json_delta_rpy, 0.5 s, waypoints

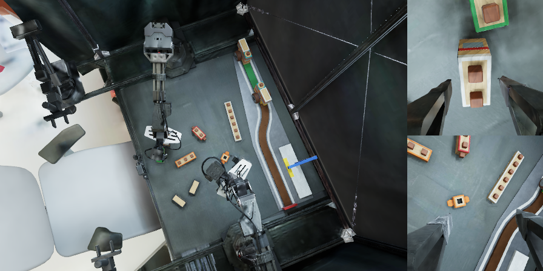R 18 -130 271, 1 62 -79, 80 47 38, 61. L -160 95 54, 0 0 -100, -83 55 0, 47. Camera -107 -197 1349, 8 18 -98, 93 -37 1

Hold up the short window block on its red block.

{"right": {"position": {"x": 0.5, "y": 0.4, "z": -0.8}, "rotation": {"roll": -0.1, "pitch": 0.0, "yaw": 0.1}, "grip": 1.00}, "left": {"position": {"x": 0.0, "y": 0.0, "z": -36.0}, "grip": 0.76}}
